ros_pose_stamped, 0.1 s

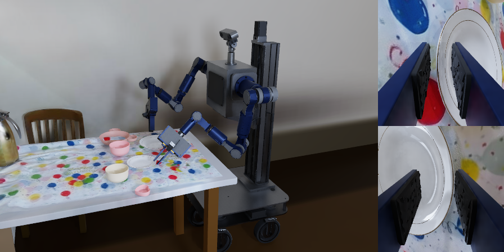R 507 -97 67, 16 57 -80, 2 -82 -58, 28. L 568 254 28, 75 15 -64, 64 -38 67, 17. Base. Camera 973 1885 825, -31 -89 -34, -94 33 0
right_pose: {position: {x: 0.5073, y: -0.0973, z: 0.0667}, orientation: {x: -0.950, y: 0.017, z: -0.079, w: 0.302}}
right_gripper: {position: 0.0283}
left_pose: {position: {x: 0.5679, y: 0.2537, z: 0.0280}, orientation: {x: 0.735, y: 0.530, z: 0.384, w: 0.176}}
left_gripper: {position: 0.0171}
base: {forward: 0.0000, left: 0.0000, turn_left: 0.000}

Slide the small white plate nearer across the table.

right_pose: {position: {x: 0.5073, y: -0.0974, z: 0.0667}, orientation: {x: -0.950, y: 0.016, z: -0.079, w: 0.302}}
left_pose: {position: {x: 0.5672, y: 0.2528, z: 0.0276}, orientation: {x: 0.737, y: 0.530, z: 0.382, w: 0.177}}
left_gripper: {position: 0.0283}
base: {forward: -0.0001, left: 0.0000, turn_left: -0.001}
